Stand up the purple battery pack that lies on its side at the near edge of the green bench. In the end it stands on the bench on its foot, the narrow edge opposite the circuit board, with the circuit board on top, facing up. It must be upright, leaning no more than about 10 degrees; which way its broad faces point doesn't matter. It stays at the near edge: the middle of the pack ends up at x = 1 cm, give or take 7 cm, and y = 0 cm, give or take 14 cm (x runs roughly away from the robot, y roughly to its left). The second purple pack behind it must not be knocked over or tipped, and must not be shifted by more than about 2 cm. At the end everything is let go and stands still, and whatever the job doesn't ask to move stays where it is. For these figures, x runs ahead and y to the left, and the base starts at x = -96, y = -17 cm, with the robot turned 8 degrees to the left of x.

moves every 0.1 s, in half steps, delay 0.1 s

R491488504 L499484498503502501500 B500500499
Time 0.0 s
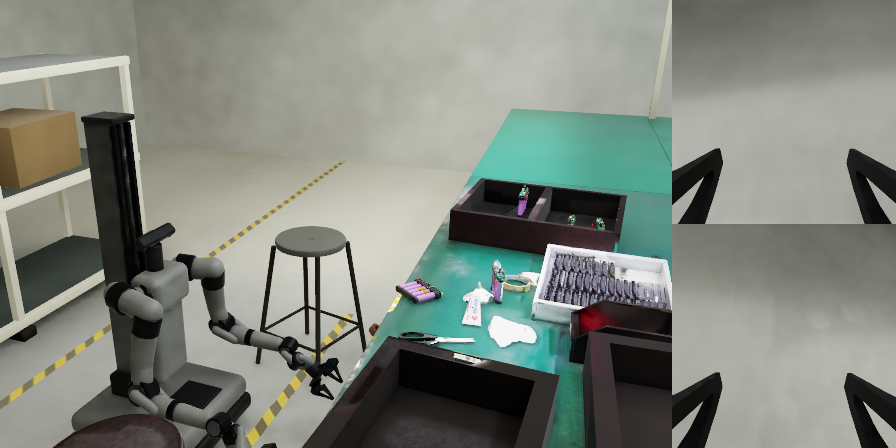C521 R447856628565566461467478408089e342801681 L500856759573567483462519409090e388802793

R478480509 L502466495502506499500
R460464514 L505454491504508498500
R446462516 L503458490504508500500
R456478509 L503472490
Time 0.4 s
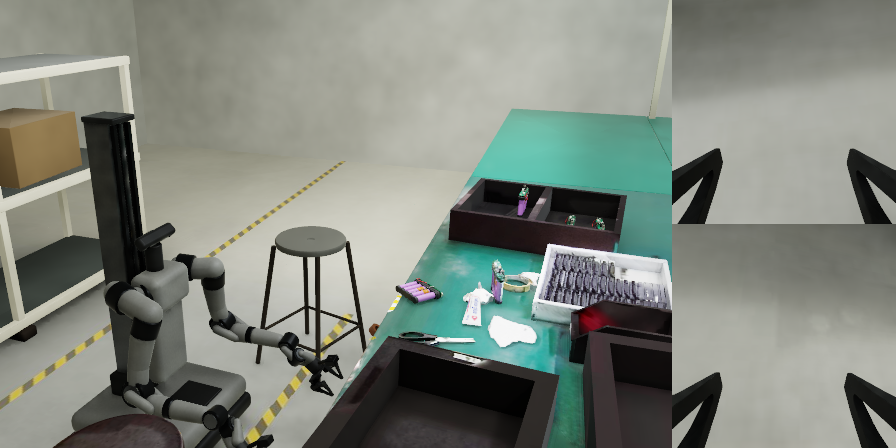C521 R444849632566565463468479407089e337803682 L500852759571568484460521411090e388801794

R447466509 L504458488502508499500
R434444518 L501444487503510501500
R423428523e431510522 L504420483504514500500
R421434524e436508524 L507414484506516500500
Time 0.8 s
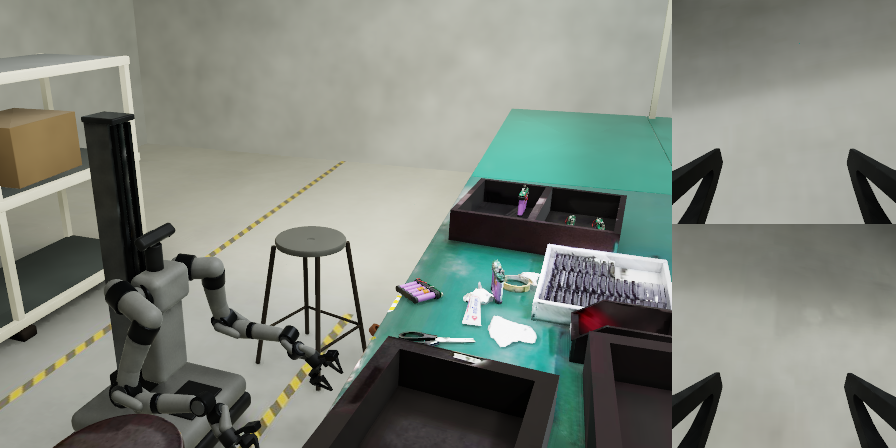C521 R434838635566565462468479408089e326804683 L500844758569570483456523413090e390799797

R421438528 L505414485506516500495
R423436527 L503416486507514501495
R433432527 L501414482507516501495
R448438515503496503500 L503412481507516501500
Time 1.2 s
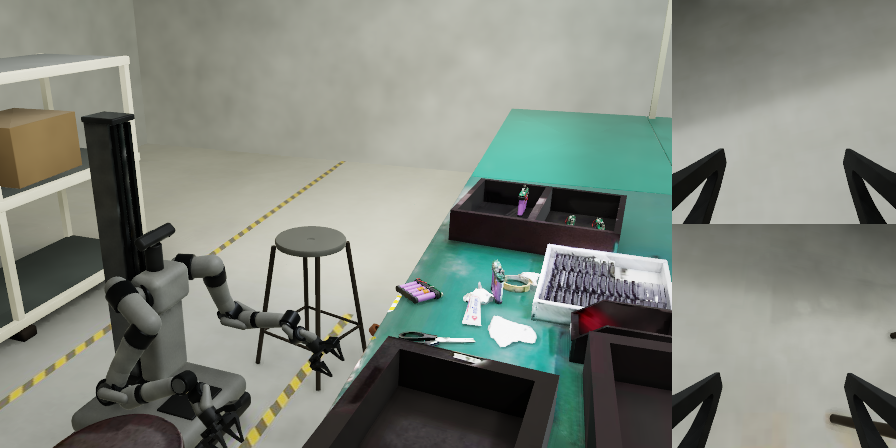C521 R420823641566565463467480408089e314802685 L500829756567572481448527419084e395794802

R457452500496502506500e444390432 L502440488504510500500
R475450491496500506500 L502432488504510500500
R484468513501502502500 L499452487503508501500
R486456503502500499500 L503436490504510500500
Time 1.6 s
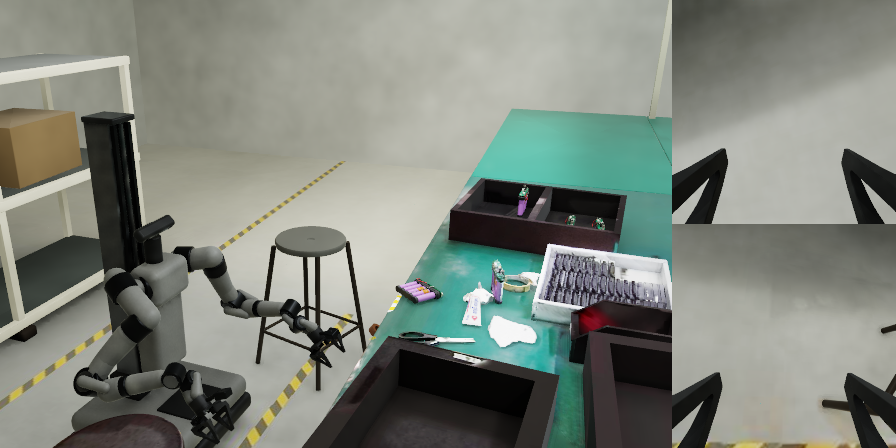C521 R414814642565566463468479408089e305787674 L500818754564574478442529424082e398783804

R483462505498502501500 L502452495504506500500
R487456501 L503434490506510500500
R491464499 L502452495504508500500
R494454500 L503434490504510500500
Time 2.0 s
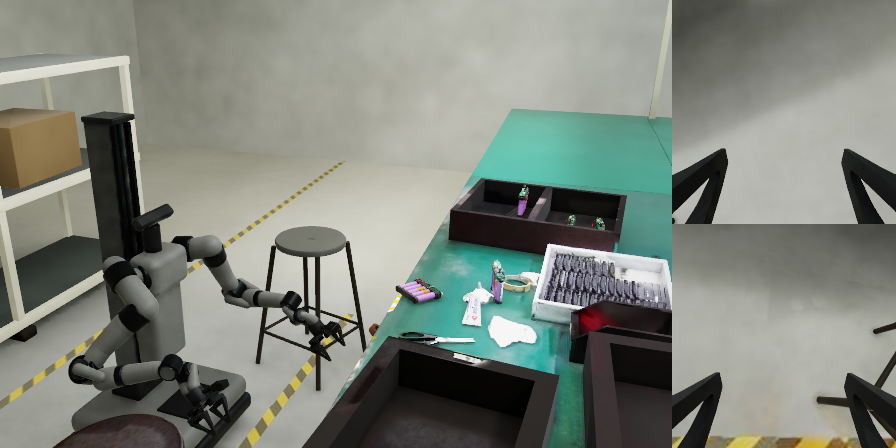C521 R412808643565566462468478408089e302777675 L500810753562575478438530428082e400771805

R494452500 L503422490507512501495
R494444500 L504406488509514501495
R496440500 L507398491509514501500
R496440500 L505400491509514501500
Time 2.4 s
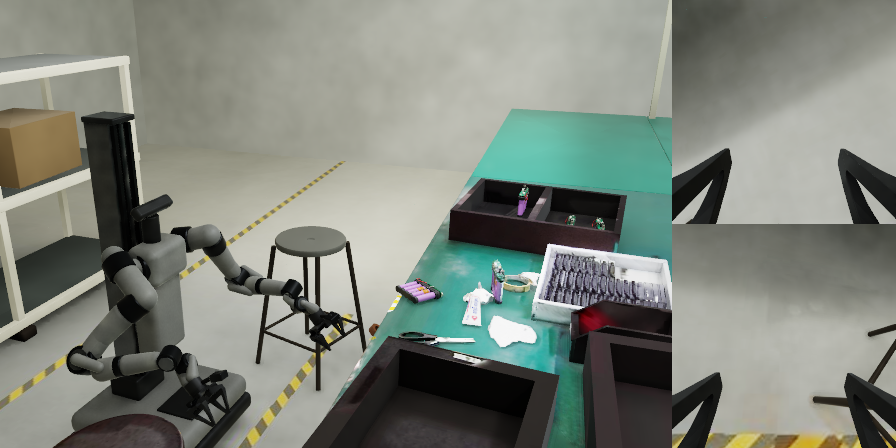C521 R412799643565566462468478408089e302768675 L500798751559578477432532434077e404758807

R496440502 L503402490509514501500
R496440500 L503404490509514501500
R496440500 L502402488509516501495
R496440500 L503400490509516501495
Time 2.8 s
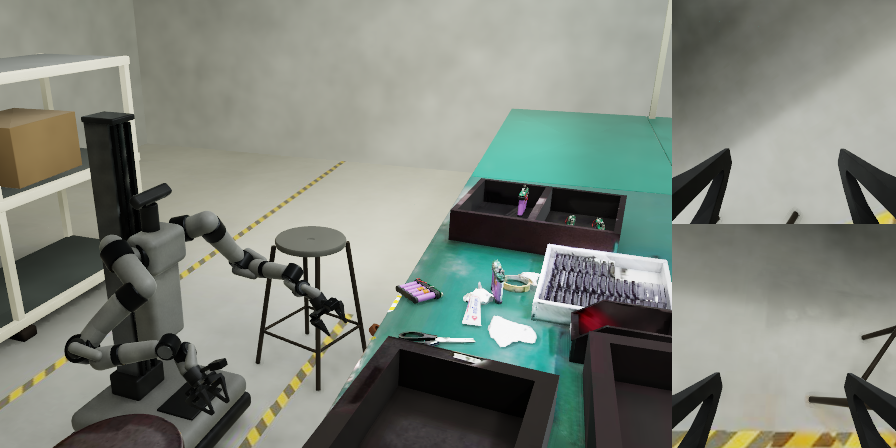C521 R412789643565566462468479408089e302758675 L500783749555580476425534443076e409741809

R496440500 L503400492512514502500
R495440498 L503402492512514502500
R495440498 L504400490509514501500
R496440500 L507402495509512501500
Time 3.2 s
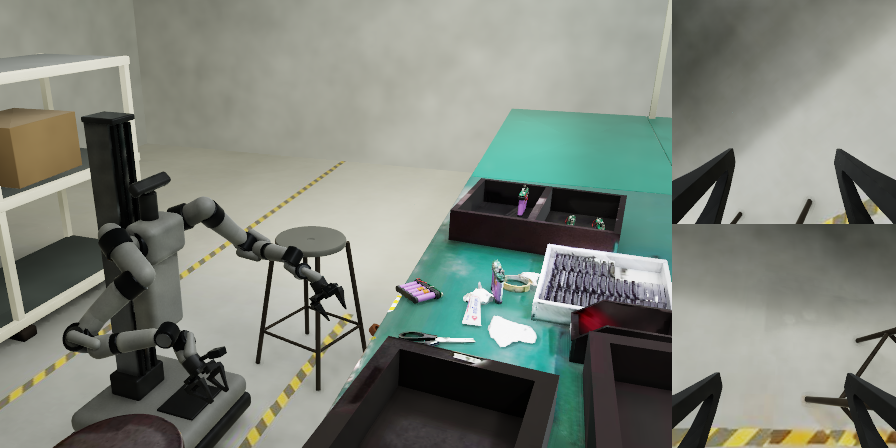C521 R412779643565566462468479408089e302748675 L500766746551583476419536453071e413723811

R496440500 L503404492509514501495
R497440499 L503404492509514501495
R496440500 L503402492510514503500
R497440497 L505402491510514503500
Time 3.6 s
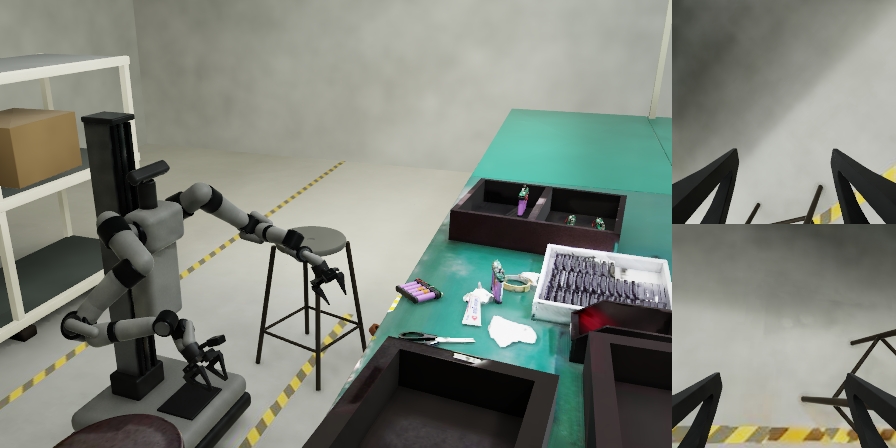C521 R412770643565566462468479408089e302738675 L499751745547585477415536462066e416705811

R497440499 L506398489509514501500
R497440497 L504400490509514501500
R497440497 L503402490509516501496
R497440497 L504402490509516501500
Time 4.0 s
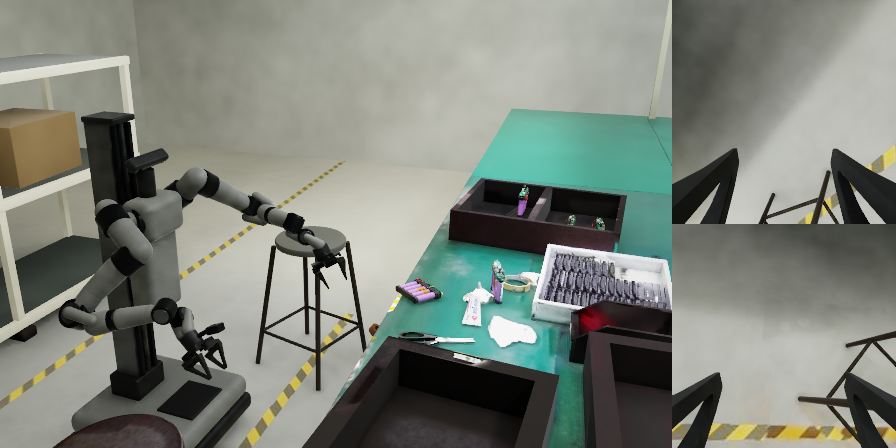C521 R412760643565566462468479408089e302728675 L500735743542588478411536472065e419686810

R497438497 L505402491509514501500
R497438497 L504402490509514501500
R497440497 L502402488509514501500
R497440497 L502402488507514501500
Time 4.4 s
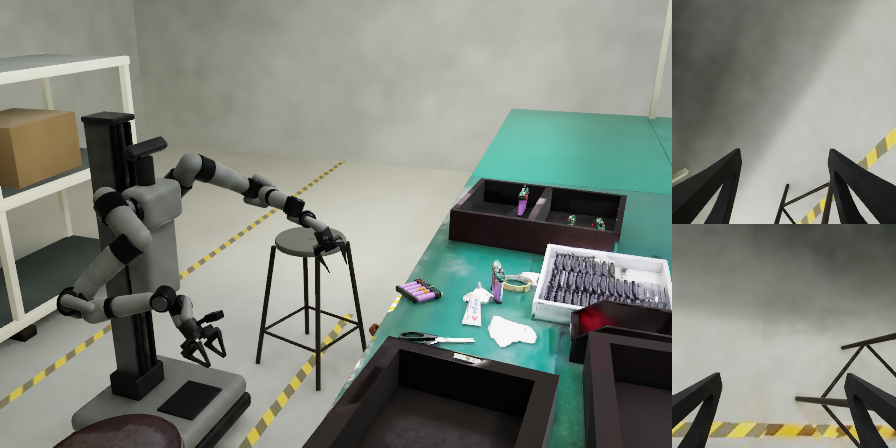C521 R412750643565566462468479408089e302718675 L500719741539590480408536483062e421669809

R497440497 L502406488507516501495
R497440497 L503408490509514501495
R497440497 L501420491507512501500
R497440497 L500428489505512502500
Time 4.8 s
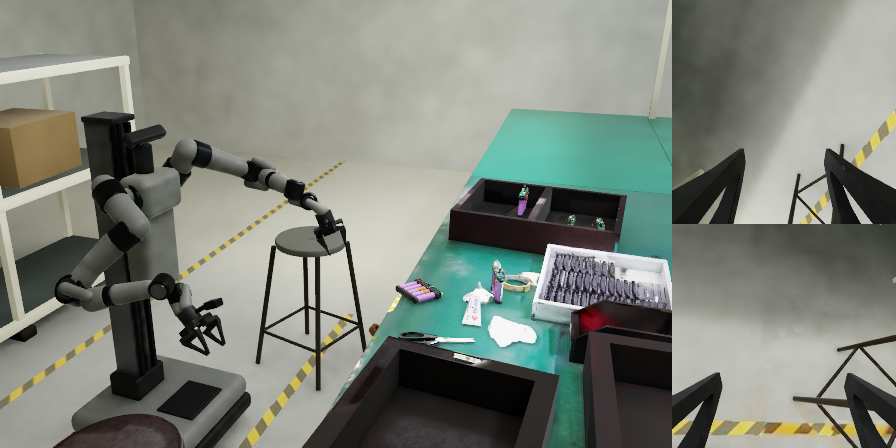C521 R412740643565566462468479408089e302708675 L500704740536592482407535492057e422653808

R497442497 L497436488505512502500
R497446499 L495440489505510502500
R497464499 L499458492504506500500
R497482499 L500476494
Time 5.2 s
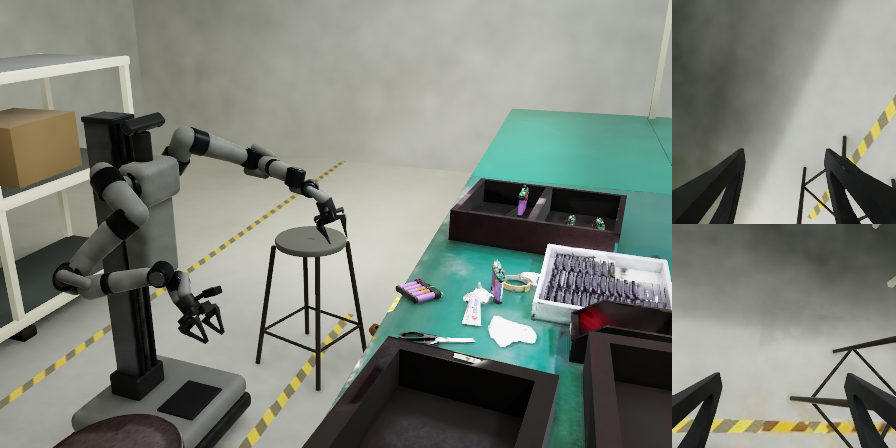C521 R411730643565566462468478408089e302699675 L501694739534593483406534498057e422642807

R498496501 L496496495
L494502496
L497502497
L497502497
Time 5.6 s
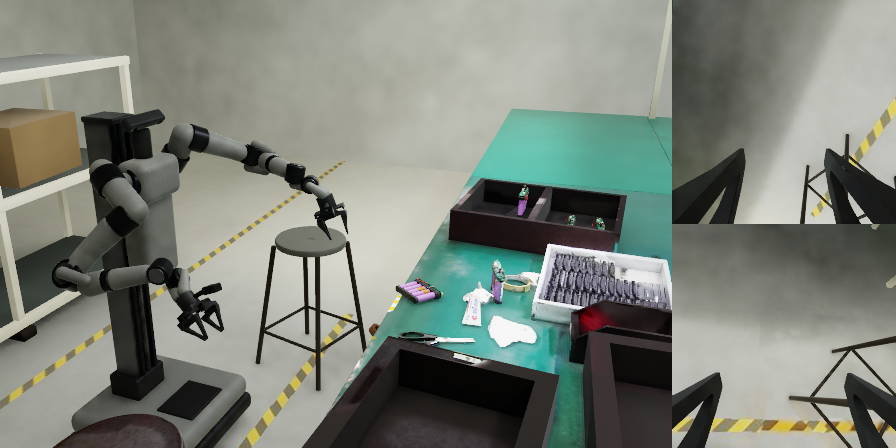C521 R411729643565566461468478408089e301697675 L501691739535592484406535499057e423639806

L497502497
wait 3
B505498500
B509496500
B514495500
